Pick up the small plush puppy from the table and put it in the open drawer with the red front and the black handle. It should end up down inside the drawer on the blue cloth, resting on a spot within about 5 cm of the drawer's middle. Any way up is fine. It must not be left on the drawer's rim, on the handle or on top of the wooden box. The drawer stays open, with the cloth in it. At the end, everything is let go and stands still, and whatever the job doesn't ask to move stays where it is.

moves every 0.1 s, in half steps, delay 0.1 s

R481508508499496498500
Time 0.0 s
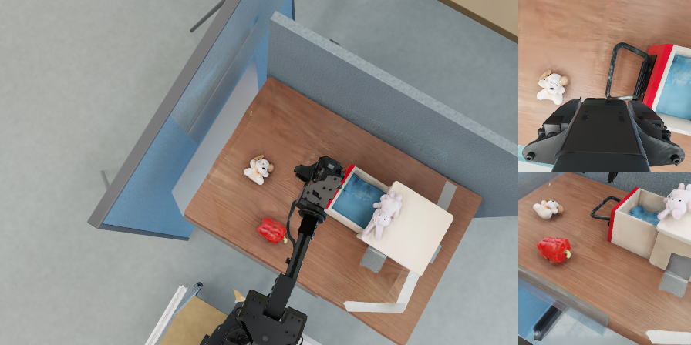C583 R532749278492599507407490536051

R458516518497494497500
R440520525497490495500
R424524536497486495500
R434522530497488497500
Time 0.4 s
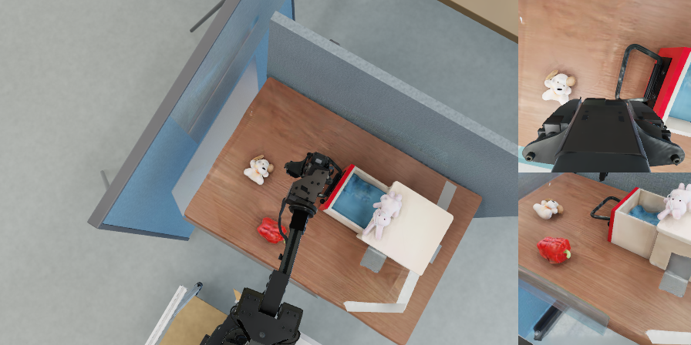C583 R524751282495600504405493531051

R437528527497490497500
R437530529499490496500
R437532529499488496500
R442538524497490495500
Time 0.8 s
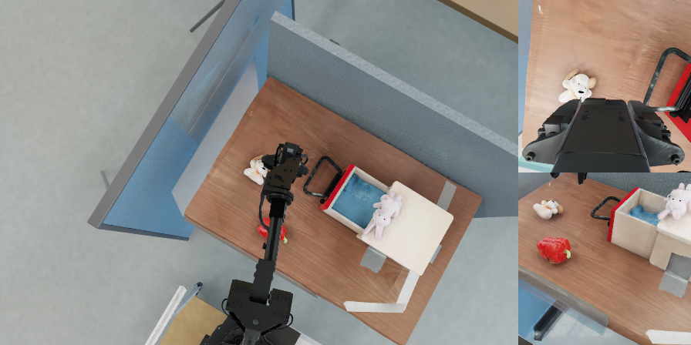C583 R513757286497600501403496525051

R453538521497492495500
R460534518499492498500
R465528516501494498500
R474520512
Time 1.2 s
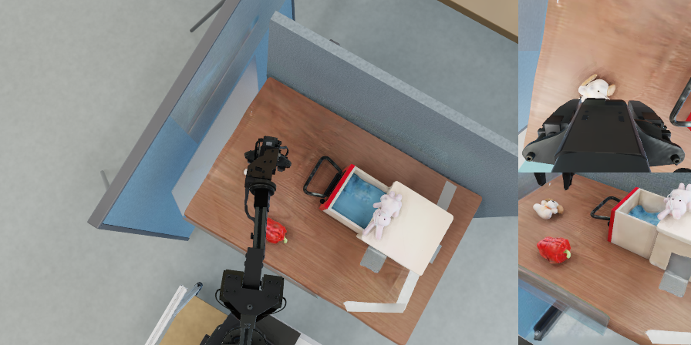C583 R506763289499600499402499520051

R481520508499496498500
R486520505
R488518505501496498500
R489518503
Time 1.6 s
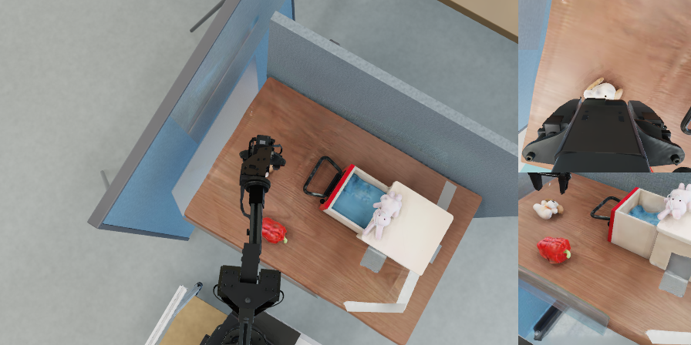C583 R505766290500600499402500518051

R487520501498496499500
R487520501
R489518501
R489510501
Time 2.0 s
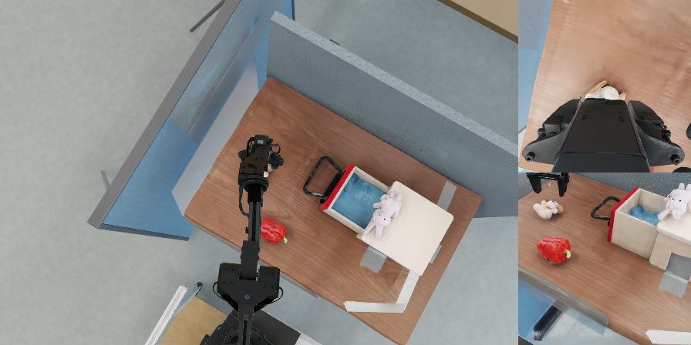C583 R504768290500600499401501517051

R492506500
R494504500
R493504502
R491504502
R494504500
R496502501
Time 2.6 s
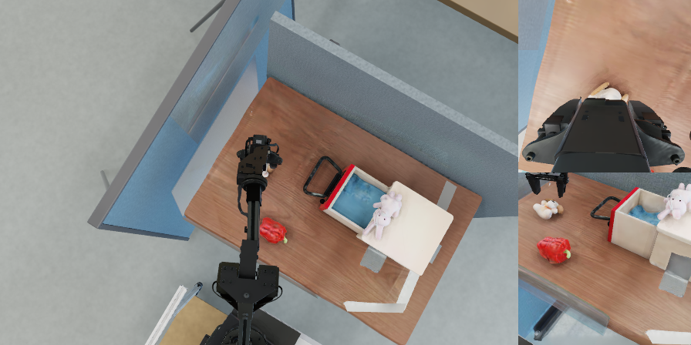C583 R503768290500600499401501516051

hold
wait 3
R508518500
R519538499499504498500
R516544496
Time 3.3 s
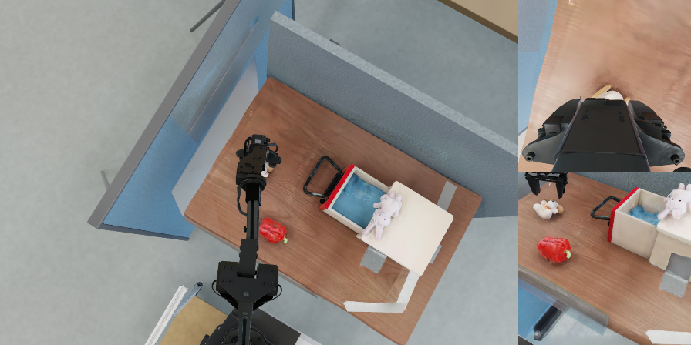C583 R503771291501600500401501515051

R508542494
R505530495
R507522496
R505512495499502502460
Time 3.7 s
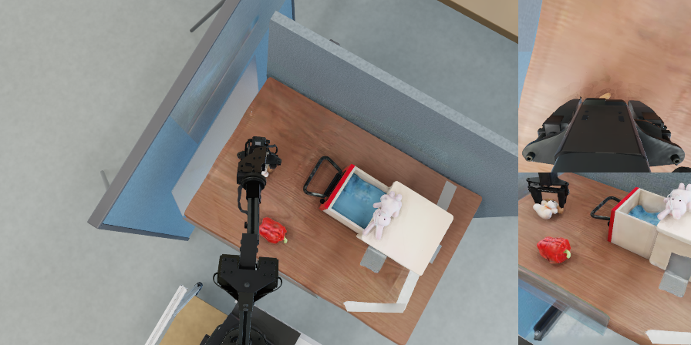C583 R503777291502600499401502516051

R505506495499502502460
R507502496498502501463
R507502496498502501465
R507502496498502499465
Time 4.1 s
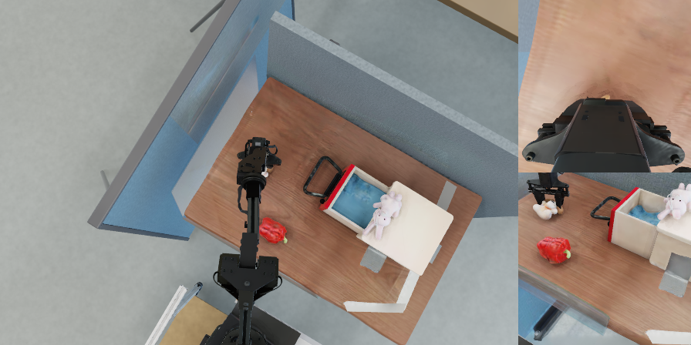C583 R503778291502600500401502516036

R505502497498502499465
R508482494499500502490
R513464491499498504490
R520454489499486502490
R523448492505474503490
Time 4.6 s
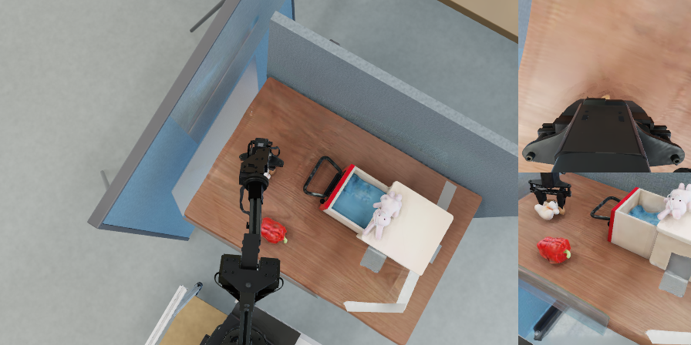C583 R506775290501600498401502512036

R523448492505470503490
R526452488503472503490
R524458488503474503490
R523460490506476502490
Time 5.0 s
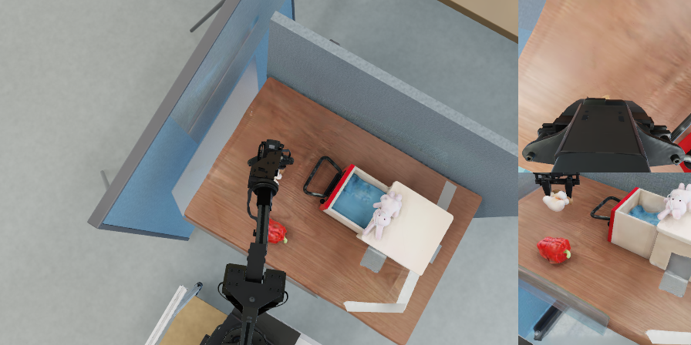C583 R511768288500600500401500490036

R514472493504486501490
R505482497
R499492498
R498492499
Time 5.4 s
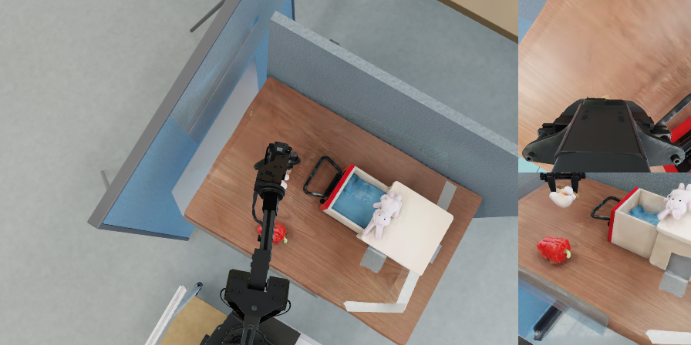C583 R513765287500600501401500484036

R498492499
R498492499
R498494499
R500496500
